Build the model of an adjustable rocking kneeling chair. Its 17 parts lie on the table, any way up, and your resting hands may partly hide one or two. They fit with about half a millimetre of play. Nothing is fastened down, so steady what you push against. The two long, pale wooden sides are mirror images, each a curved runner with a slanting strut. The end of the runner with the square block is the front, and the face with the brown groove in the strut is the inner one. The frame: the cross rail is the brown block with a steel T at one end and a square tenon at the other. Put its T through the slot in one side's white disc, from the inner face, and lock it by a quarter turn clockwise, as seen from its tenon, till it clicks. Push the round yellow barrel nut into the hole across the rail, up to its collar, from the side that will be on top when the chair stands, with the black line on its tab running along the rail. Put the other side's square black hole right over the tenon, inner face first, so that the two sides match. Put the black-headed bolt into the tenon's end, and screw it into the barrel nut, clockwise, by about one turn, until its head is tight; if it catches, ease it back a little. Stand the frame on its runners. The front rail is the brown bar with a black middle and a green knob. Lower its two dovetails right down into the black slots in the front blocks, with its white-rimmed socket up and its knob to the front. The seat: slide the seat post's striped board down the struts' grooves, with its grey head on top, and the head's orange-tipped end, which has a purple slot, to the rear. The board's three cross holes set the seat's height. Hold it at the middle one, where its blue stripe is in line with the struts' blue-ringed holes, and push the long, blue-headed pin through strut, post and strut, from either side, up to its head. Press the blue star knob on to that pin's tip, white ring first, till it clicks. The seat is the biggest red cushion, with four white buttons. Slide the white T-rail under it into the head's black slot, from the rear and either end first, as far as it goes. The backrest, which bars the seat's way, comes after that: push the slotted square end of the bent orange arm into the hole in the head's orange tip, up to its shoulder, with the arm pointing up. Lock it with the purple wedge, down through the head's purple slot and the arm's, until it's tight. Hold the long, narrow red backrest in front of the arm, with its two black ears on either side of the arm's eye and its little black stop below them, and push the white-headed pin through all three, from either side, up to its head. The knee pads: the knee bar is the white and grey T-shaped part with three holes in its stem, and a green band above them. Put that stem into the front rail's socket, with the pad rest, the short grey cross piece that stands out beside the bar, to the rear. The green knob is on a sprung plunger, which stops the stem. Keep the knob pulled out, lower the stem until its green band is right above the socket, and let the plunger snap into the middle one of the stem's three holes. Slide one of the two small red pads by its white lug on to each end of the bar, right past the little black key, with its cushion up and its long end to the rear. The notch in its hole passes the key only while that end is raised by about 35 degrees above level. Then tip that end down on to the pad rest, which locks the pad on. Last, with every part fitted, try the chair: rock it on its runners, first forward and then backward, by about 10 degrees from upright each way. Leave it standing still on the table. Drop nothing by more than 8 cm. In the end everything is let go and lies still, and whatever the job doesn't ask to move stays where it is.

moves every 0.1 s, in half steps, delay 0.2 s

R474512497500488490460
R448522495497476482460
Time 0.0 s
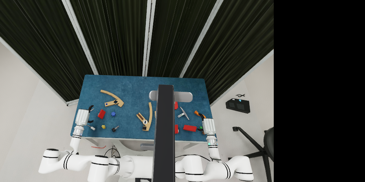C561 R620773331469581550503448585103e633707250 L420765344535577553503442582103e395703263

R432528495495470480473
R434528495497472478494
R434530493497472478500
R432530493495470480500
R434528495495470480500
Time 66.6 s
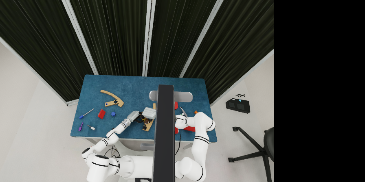C561 R522797342487596475410500544043e597700307 L518805344584549476529499596010e429752269

R508506500
R510506502
R510506504
R512488507
R515470513
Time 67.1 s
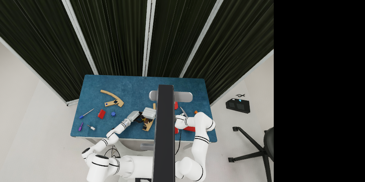C561 R522796342487596474410500544043e597697307 L518805344584549476529499596010e429752269

R517460517
R519458515
R514478509 L500500500500500500534
R512498507 L500500500500500500534
R512508501 L500500500500500500521
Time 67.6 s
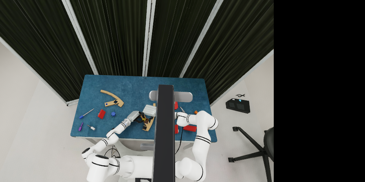C561 R523787345487596475410499544043e597692307 L518805344584549476529499596014e429752269

R510508502 L498502500500500500506
R510508502
R510506504
R510506502
R510508502
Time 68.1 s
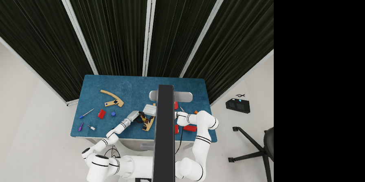C561 R523787345487596474410499544043e597691306 L518805344584549476528498596032e429752269

R510508502
R510508504
R510508504
R510508502 L480488505
R510508502 L459474512
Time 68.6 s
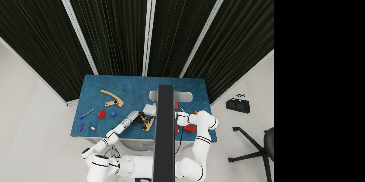C561 R523787345487596474410499544043e597691306 L517804344584548476529498596032e426750270

R510508502 L443470523498498504527
R510508502 L439472529496496508527
R510508502 L455480524498496508515
R510508502 L457482528496494510505
R508506502 L452478534495492512500
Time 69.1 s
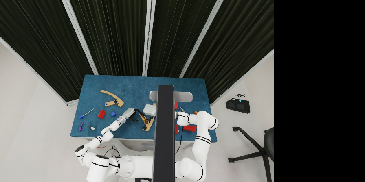C561 R524788345487596474410500544043e597691306 L506799349583551477527501596055e419744272

R504502502 L440474545495492514500
L463486526496494508500
L465484526496494510500
L455480532495494512500
L440474545495492514500
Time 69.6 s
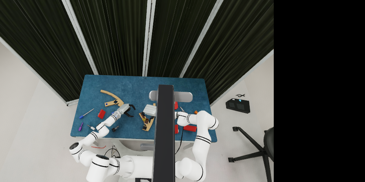C561 R524788345488596474410501544043e597691306 L494794357578558479520509598055e413736277

L463484528496494510500
L465482526496494510500
L455480532495494512500
L440476543495492514500
L463486526496494510500
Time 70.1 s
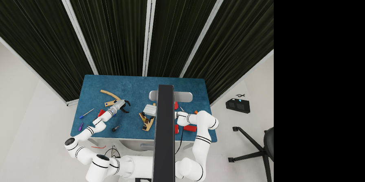C561 R524788345488596474410501544043e597691306 L483789365574565481514514598055e409727282

L463490524499494512500
L452488532497492514500
L446488537497490516500
L446500533499488520500
L443510531501488524500e505490512
